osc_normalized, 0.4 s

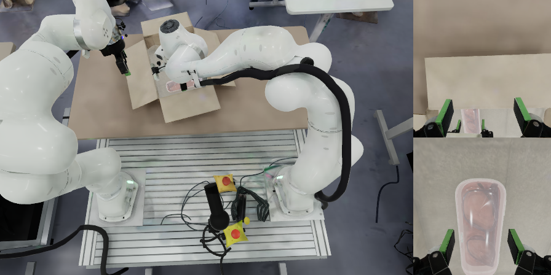R 452 97 34, 0 0 -100, 97 25 0, 77. L 447 311 177, 0 -1 -100, 97 25 0, 86. Camera -178 -18 964, 35 1 -94, -3 -100 -2

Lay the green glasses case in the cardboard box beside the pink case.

[0.062, -0.134, 0.465, 0.028, -0.001, -0.073, -1.00, 0.000, 0.000, 0.000, 0.000, 0.000, 0.000, -0.99]
